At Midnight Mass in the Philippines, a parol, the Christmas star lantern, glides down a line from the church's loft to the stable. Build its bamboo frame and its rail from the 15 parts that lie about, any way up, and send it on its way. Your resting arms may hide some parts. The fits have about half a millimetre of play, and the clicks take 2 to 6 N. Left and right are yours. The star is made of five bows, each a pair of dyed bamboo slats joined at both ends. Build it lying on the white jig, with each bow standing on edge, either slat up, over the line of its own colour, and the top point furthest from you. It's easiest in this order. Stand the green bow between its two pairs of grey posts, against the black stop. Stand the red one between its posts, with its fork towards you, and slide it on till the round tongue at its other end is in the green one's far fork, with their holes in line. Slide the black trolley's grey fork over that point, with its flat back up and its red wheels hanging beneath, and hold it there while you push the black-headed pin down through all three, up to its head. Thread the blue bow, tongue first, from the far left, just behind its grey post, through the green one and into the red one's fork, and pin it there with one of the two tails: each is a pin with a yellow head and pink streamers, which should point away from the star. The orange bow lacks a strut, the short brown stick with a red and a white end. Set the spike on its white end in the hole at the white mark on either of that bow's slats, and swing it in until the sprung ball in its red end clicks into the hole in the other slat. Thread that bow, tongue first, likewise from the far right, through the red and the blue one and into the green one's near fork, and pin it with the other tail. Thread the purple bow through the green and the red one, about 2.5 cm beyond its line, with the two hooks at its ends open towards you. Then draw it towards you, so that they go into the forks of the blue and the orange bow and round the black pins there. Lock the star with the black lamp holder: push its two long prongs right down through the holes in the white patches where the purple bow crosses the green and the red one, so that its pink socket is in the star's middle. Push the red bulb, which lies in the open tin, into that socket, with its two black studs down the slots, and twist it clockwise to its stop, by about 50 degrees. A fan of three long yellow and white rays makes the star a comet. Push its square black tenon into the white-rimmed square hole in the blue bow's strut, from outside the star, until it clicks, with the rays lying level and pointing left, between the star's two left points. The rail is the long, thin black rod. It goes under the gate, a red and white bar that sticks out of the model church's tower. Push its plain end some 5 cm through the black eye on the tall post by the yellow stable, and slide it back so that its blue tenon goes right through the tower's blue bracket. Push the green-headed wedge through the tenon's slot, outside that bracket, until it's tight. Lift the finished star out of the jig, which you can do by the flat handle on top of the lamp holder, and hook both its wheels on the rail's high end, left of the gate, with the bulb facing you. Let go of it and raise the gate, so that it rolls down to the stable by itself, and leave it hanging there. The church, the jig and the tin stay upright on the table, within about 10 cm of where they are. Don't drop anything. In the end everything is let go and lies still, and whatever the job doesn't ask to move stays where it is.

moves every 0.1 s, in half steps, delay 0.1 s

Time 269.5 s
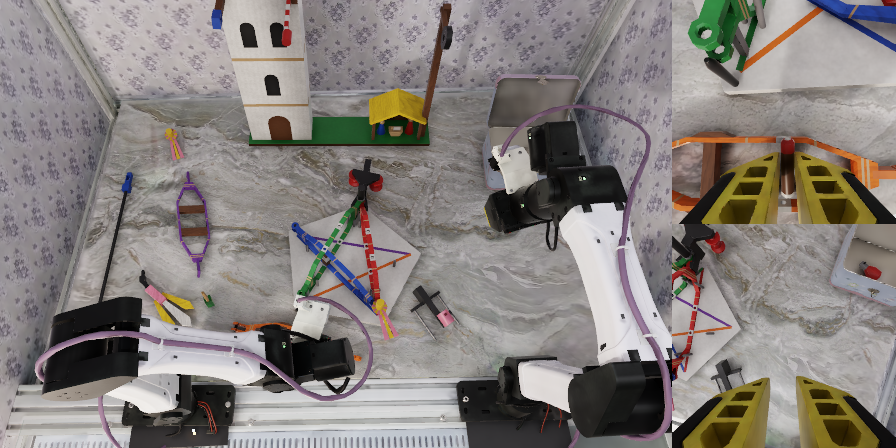C561 R566687356489591539596499529018 L481734315513586550597499476009

L494502500
L494502500
L494502500
L494502500
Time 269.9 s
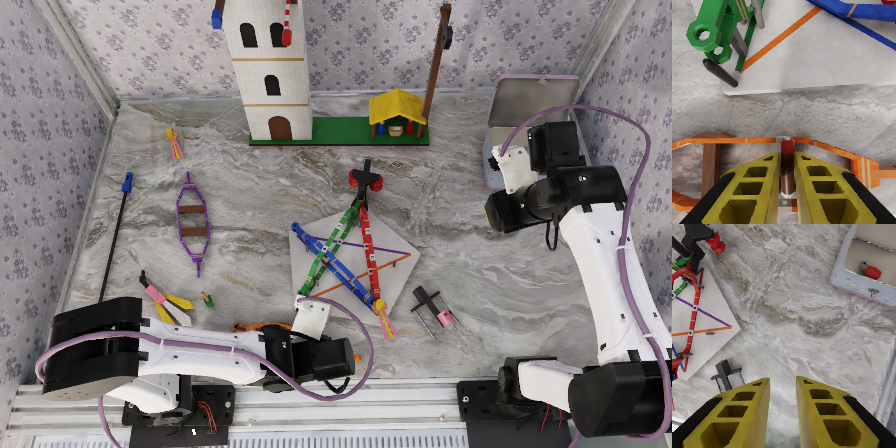C561 R566687356489591539596499529018 L481734315513586550597500475009

L496502498
hold
hold
hold
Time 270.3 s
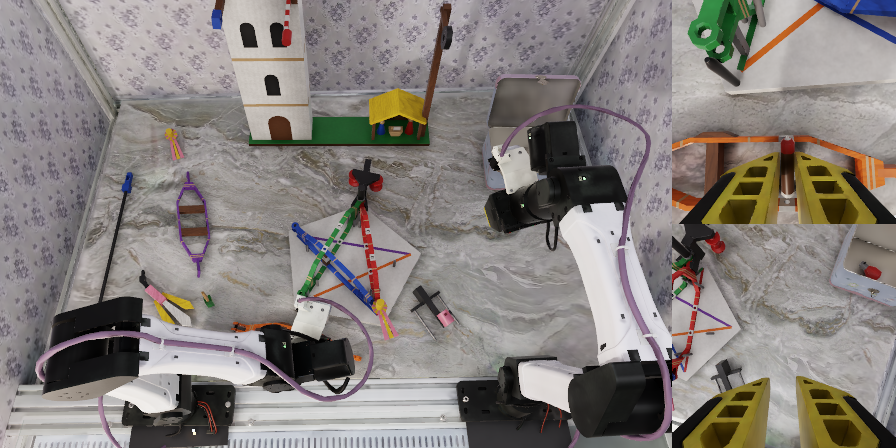C561 R566687356489591539596499529018 L481734315512586550597501475009

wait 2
L499500499
L499500496
L497500494499498499492
L496500493
L498502491497498497492
L498502491494498497492
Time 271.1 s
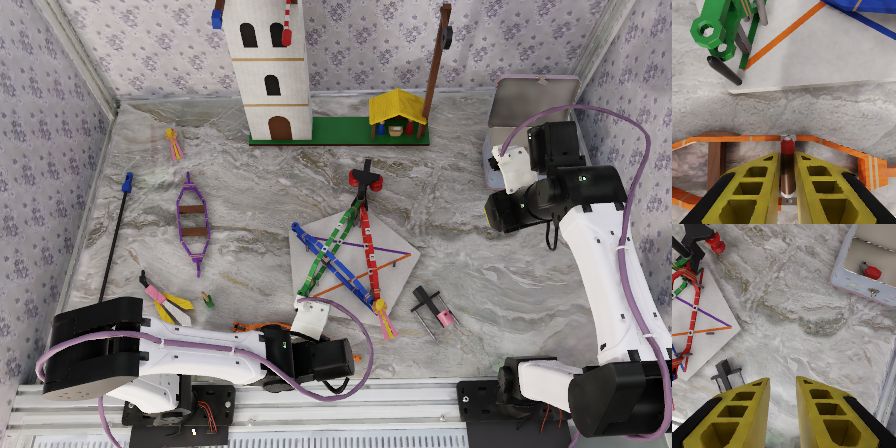C561 R566687356489591539596499529018 L480735315511586550597502475009

L498504491487498498492
L499506490482498501492
L500506492474498502492
L503508492472498502492
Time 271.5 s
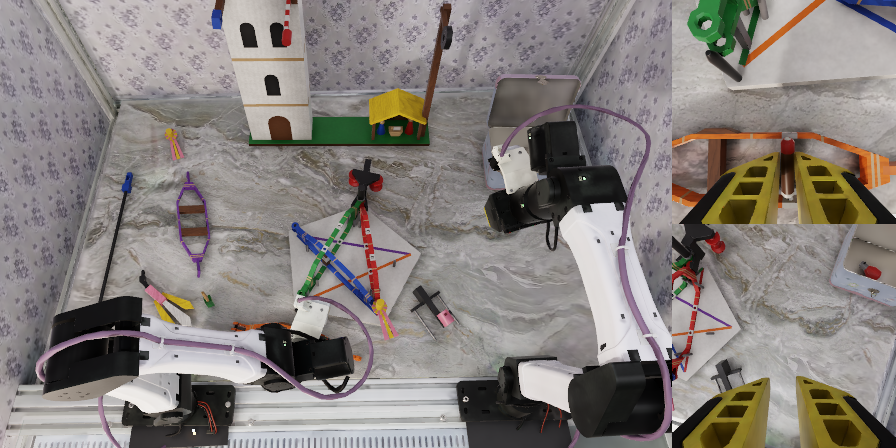C561 R566687356489591539596499529018 L480734314511588546597501476009

L499512490470502506492
L496516484469504507492
L498512483476504506492
L498510483481504503492
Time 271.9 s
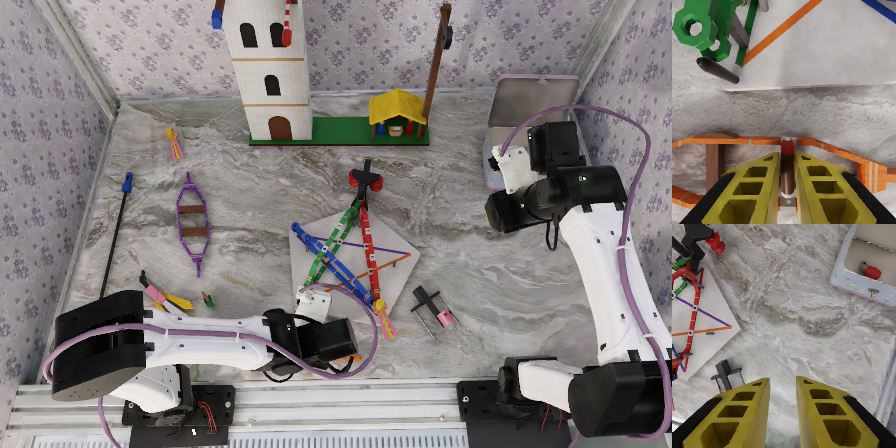C561 R566687356489591539596499529018 L481735315508593537597501477009

L498508483487504501492
L498506486490504501492
L498506489492502500492
L498506489492502500492
